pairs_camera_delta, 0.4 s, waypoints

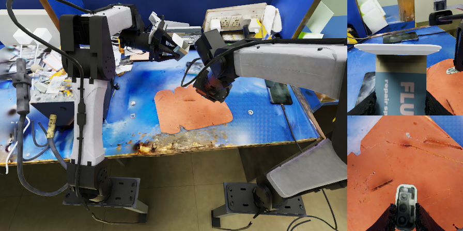R 112 -73 606, -4 18 98, 86 51 -6, 21. L 13 -224 620, 97 25 7, -20 88 -44, 37. Camera 562, -3 -53 -85

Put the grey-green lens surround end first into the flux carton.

R: position x=-13 y=-64 z=-31 rotation rx=-6.0 ry=-12.3 rz=+14.0 grip=-10 | L: position x=+0 y=+0 z=+0 rotation rx=+0.1 ry=+0.0 rz=+0.0 grip=-3
